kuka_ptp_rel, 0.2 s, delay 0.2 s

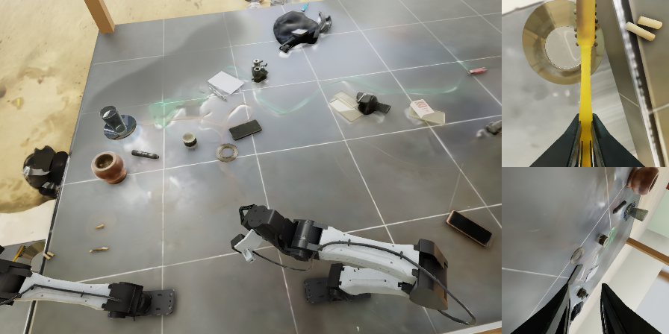R joints 65 62 46 -22 22 -95, 199 -39 303, 65 50 -57, 20 62 76, 30. L joints 82 147 139 -89 13 95, 105 762 150, 21 -16 -96, -22 -97 11, 10. Camera -121 -50 1047, 54 -2 -84, -7 -100 -2

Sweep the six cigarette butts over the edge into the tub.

R: GRIP(30.1)
L: PTP_REL {A1 -0.13, A2 0.36, A3 0.52, A4 -0.41, A5 -0.26, A6 -0.06}
L: GRIP(0.0)
